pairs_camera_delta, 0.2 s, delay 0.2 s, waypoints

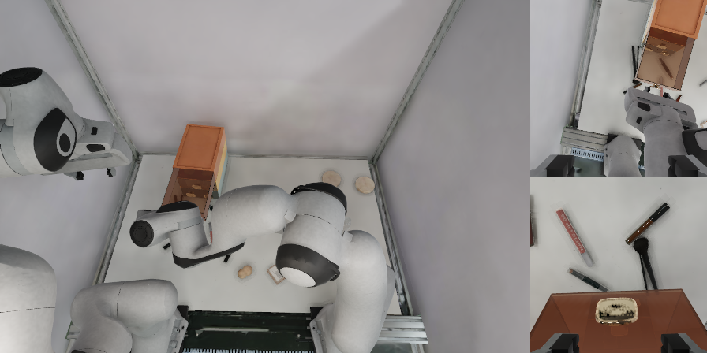R -302 142 1046, 4 -1 100, -99 -13 3, 53. L -409 -7 728, -2 56 83, 98 -13 12, 61. Camera 1181, 2 -56 -83

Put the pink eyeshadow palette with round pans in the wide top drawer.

R: position x=+91 y=-32 z=-12 rotation rx=-4.9 ry=-0.2 rz=+23.8 grip=+25 | L: position x=+20 y=+3 z=+23 rotation rx=+0.1 ry=-3.0 rz=-4.5 grip=+2
